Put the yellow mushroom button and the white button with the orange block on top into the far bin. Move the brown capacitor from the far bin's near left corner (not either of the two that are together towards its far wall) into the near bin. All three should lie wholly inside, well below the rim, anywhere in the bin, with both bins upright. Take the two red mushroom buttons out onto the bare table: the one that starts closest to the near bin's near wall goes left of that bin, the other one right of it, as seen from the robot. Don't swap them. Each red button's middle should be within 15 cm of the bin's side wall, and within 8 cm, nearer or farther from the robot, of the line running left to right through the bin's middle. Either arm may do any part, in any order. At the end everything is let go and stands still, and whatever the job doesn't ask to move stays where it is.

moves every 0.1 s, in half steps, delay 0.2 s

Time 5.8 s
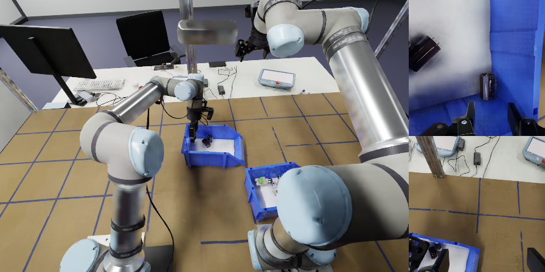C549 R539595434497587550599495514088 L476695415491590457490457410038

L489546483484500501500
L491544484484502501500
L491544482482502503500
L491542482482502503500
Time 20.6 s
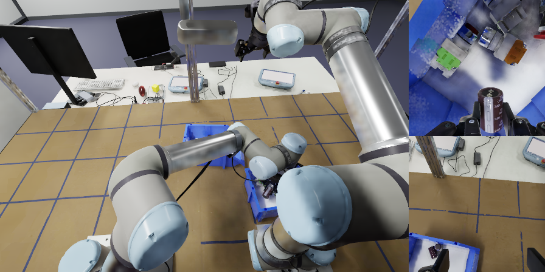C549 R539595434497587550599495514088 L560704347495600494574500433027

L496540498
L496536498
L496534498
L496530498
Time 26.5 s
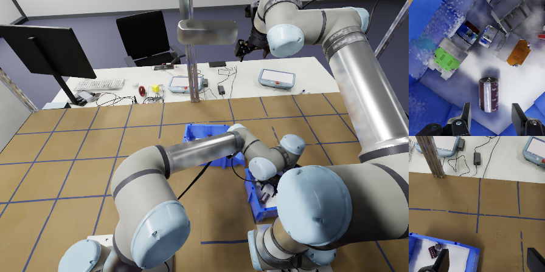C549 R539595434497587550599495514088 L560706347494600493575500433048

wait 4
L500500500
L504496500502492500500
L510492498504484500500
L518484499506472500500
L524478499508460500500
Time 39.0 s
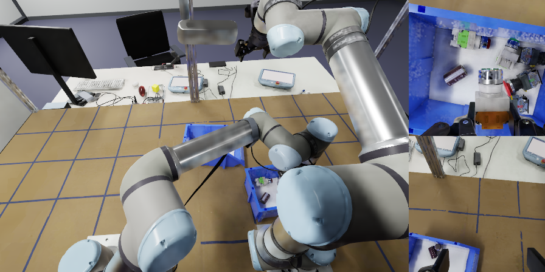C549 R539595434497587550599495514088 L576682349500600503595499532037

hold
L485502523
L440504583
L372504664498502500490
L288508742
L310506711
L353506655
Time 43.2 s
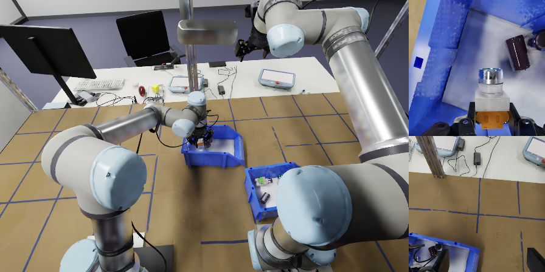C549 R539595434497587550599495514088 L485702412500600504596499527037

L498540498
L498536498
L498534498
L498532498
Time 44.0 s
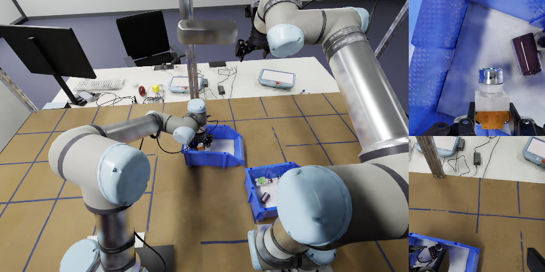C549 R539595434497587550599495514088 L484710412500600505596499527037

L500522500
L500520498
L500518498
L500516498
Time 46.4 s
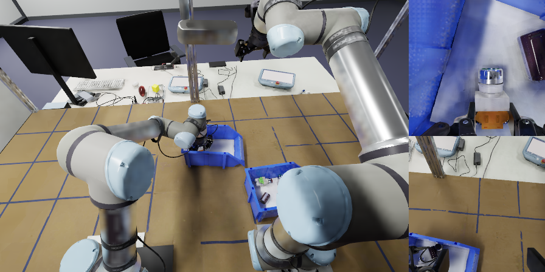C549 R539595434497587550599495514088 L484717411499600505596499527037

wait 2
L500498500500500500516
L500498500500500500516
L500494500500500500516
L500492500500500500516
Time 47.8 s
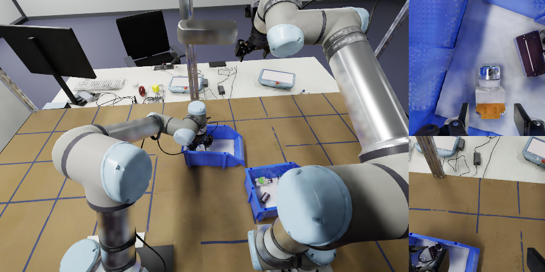C549 R539595434497587550599495514088 L484712411499600504596500527053

L502452502
L504452502
L504450504
L504448504
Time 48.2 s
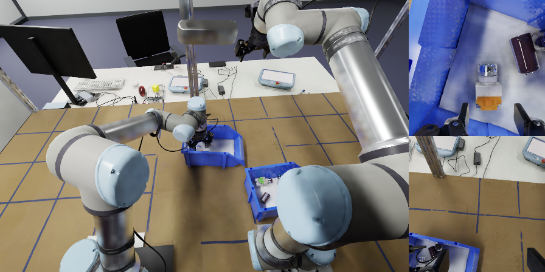C549 R539595434497587550599495514088 L484707412499600504596500527053

L504446504
L504446504498500500500
L502450502
L502450502
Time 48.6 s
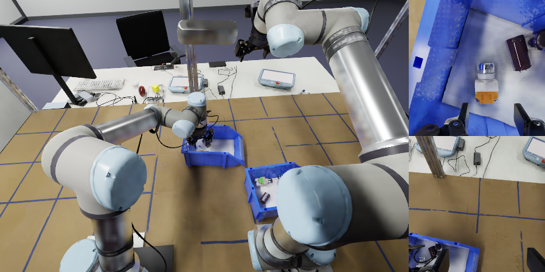C549 R539595434497587550599495514088 L485701412499600504596500527053

L504450502
L504452502
L502462502
L502472502
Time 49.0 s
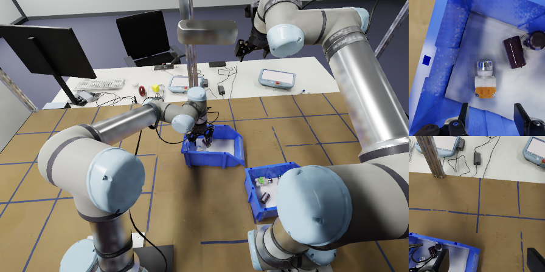C549 R539595434497587550599495514088 L485696412499600503596500527053

L502482502
L502488502
L502492502
L500494502
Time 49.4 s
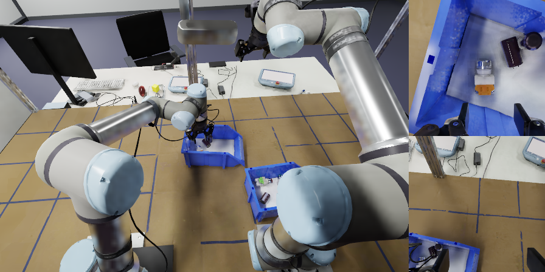C549 R539595434497587550599495514088 L485692412499600503596500527053

L500496500
hold
hold
hold
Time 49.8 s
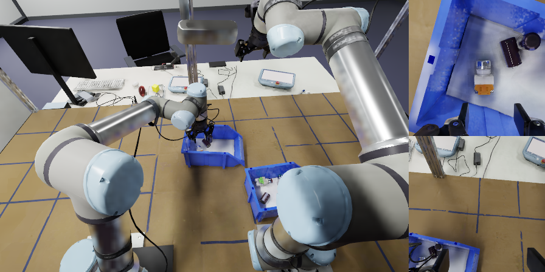C549 R539595434497587550599495514088 L485692412499600503596500527053

hold
L524500497502506500500
L591498486508526498500
L690496465516554497500
L800494426526586493500
L764496430522576495500
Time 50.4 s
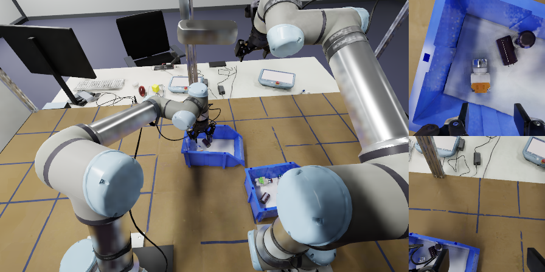C549 R539595434497587550599495514088 L489691412500600505597499523053

L701498439516558495500
L751496398520572495500
L692498415516556495500
L779494349524580493500
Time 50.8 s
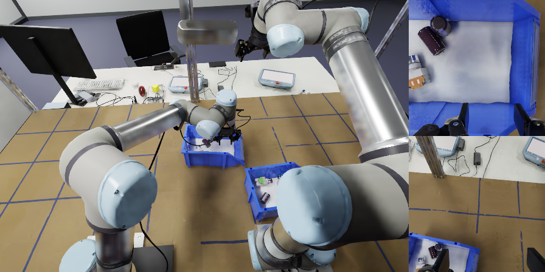C549 R539595434497587550599495514088 L519690404505599513600496493053

L720496374520564495500
L779494309526582491500
L713496346520564493500
L742496295522574491500
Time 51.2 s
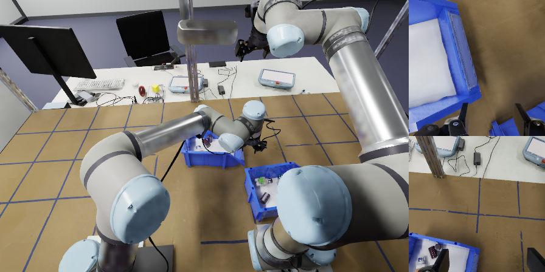C549 R539595434497587550599495514088 L548689390512597519594495465053

L680498340516556493500
L683498316518558493500
L650500339514550493500
L608500379512536495500
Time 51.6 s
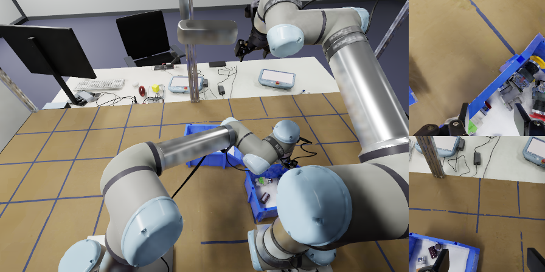C549 R539595434497587550599495514088 L575688369522595523580496440053

L570502419508524496500
L538504456504512498500
L519504479502506500500
L508504490
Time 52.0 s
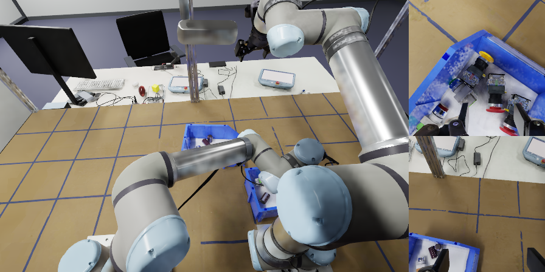C549 R539595434497587550599495514088 L589687353528593523569498427053

L504504496
L502506500
L500504500
hold
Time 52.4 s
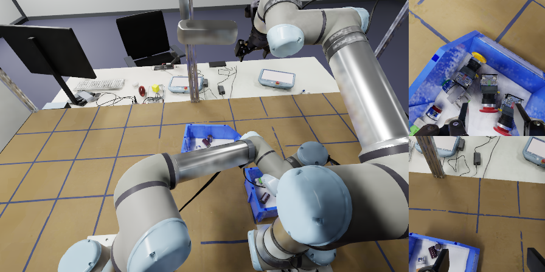C549 R539595434497587550599495514088 L591687351529593524567498426053

hold
hold
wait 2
L502510504500500498490
L506522504502500496490
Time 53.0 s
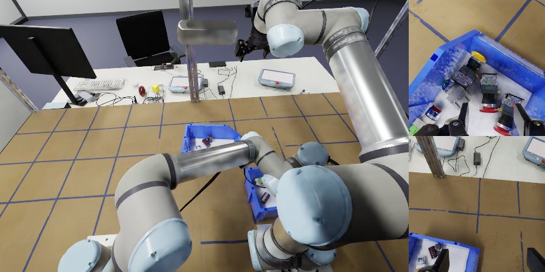C549 R539595434497587550599495514088 L591688351528593523567498426053

L508534506502500496490
L510544506504500494490
L512548507504500494500
L512548507504500494500
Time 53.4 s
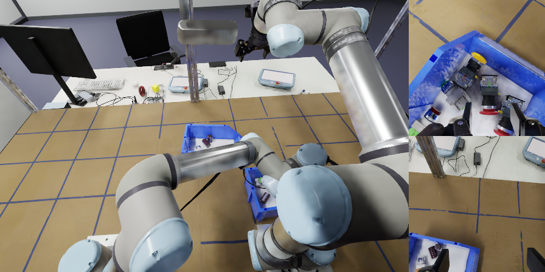C549 R539595434497587550599495514088 L592690352529593524567498426044

L512550507504502494500
L510544504504502494500
L512544505504502494500
L512544507504500494500
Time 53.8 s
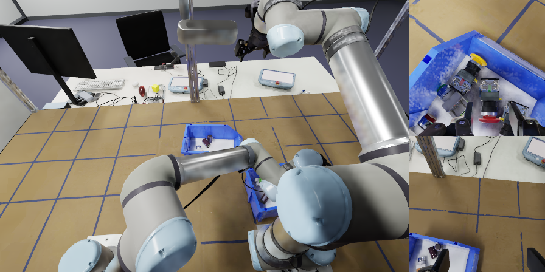C549 R539595434497587550599495514088 L593695353532591526567498426043

L512546507504500494500
L512548507504500494500
L512548507504500494500
L512546507504500496500
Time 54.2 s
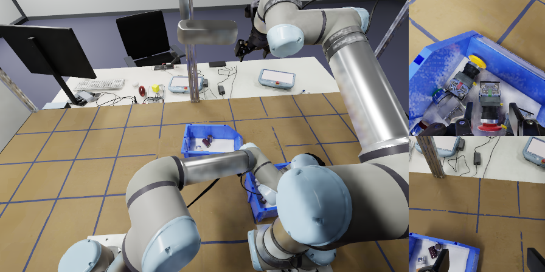C549 R539595434497587550599495514088 L595700354534590527567497425043

L512544507504500496500
L510540504
L510534504504500496500
L508530502
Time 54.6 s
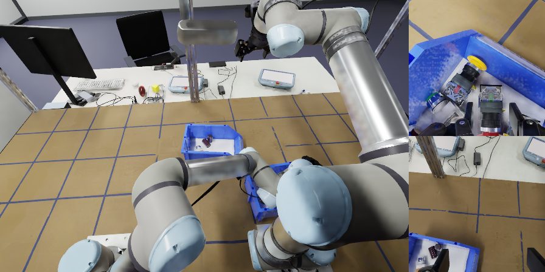C549 R539595434497587550599495514088 L596706355536589529567497426043

L508528502
L508526502502502496500
L506524502
L506522502
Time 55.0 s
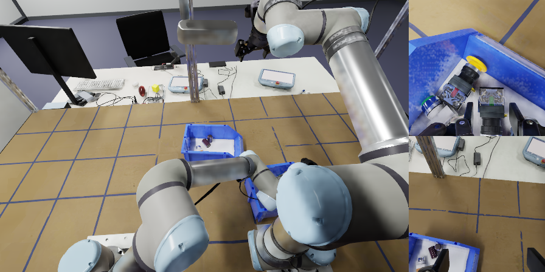C549 R539595434497587550599495514088 L597709355537588530567497426043

L506522502
L504518504502500498500
L504516504
L504514504
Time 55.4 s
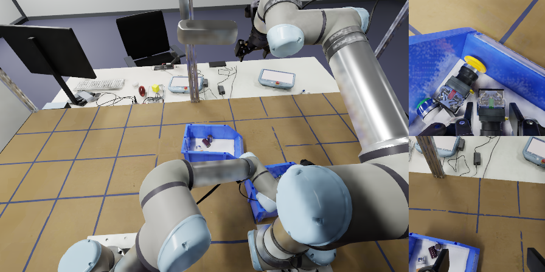C549 R539595434497587550599495514088 L598712356538587530566497425043

L504514504
L504514502
L504512502
L504510502
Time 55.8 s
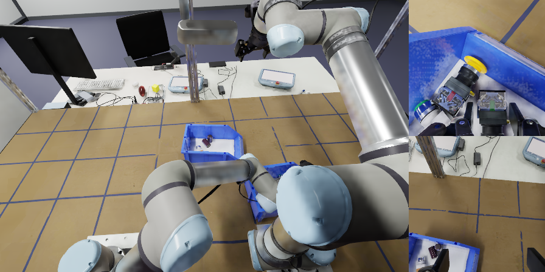C549 R539595434497587550599495514088 L598714356538587531566497425043

L504508502
L504508502
L504506502
L504506502
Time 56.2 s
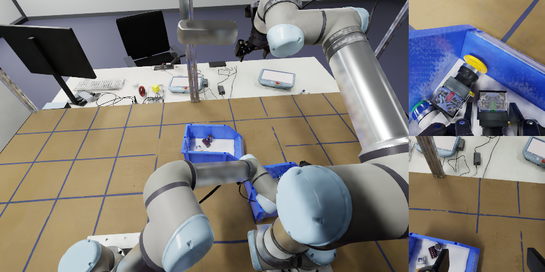C549 R539595434497587550599495514088 L598715356538587531566497425043

L504506502
L504506504
L504508504
L504508504
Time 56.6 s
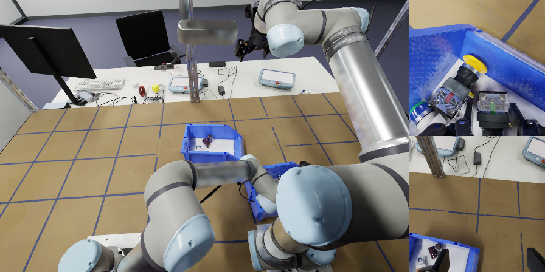C549 R539595434497587550599495514088 L599716356538587531566497425043

L504508504
L504506502
L504504502
hold
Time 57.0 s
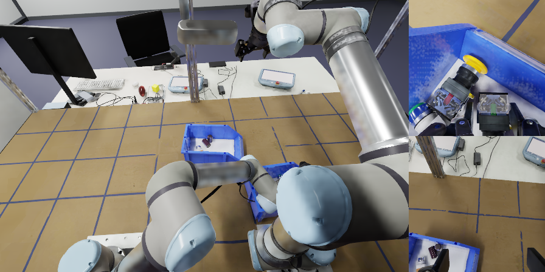C549 R539595434497587550599495514088 L599717357538587531566497425043

hold
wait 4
L500498500500500500460
L500498500500500500460
L498498500500500500460
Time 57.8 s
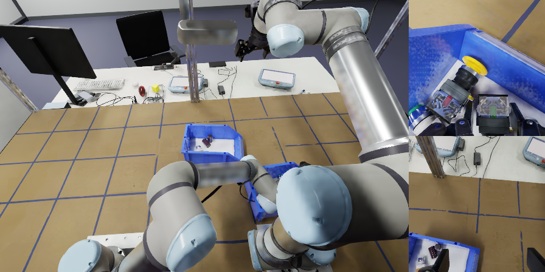C549 R539595434497587550599495514088 L600717357538587531566497425043

hold
L498496500500500500465
L498492500500500500465
L496480500500500500465
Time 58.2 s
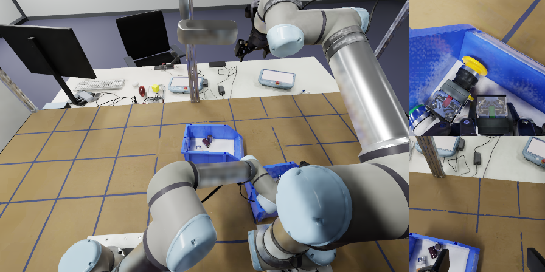C549 R539595434497587550599495514088 L600717357538587531566497425035

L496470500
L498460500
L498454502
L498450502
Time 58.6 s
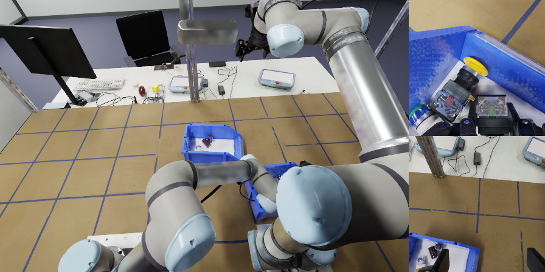C549 R539595434497587550599495514088 L599715357538587531566497425035

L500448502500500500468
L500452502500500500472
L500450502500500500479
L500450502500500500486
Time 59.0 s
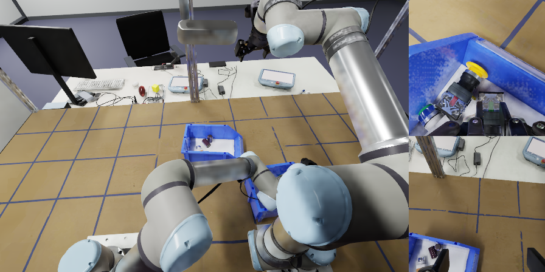C549 R539595434497587550599495514088 L599710357538587531566498425017

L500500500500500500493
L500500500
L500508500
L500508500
